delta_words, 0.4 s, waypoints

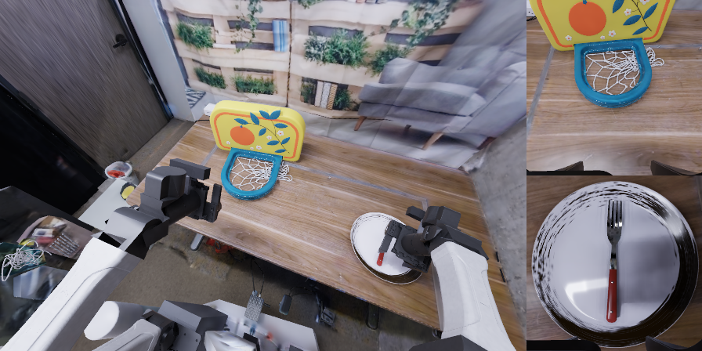R 420 657 145, 15 96 25, 84 0 -54, 74. L -165 510 263, 28 65 71, 94 -2 -35, 74. Camera 750, 0 81 59, 100 0 0

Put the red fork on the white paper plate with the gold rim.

R right 2 up 17 away 3 tipaway 2 tipright 1 L right 0 tipaway 0
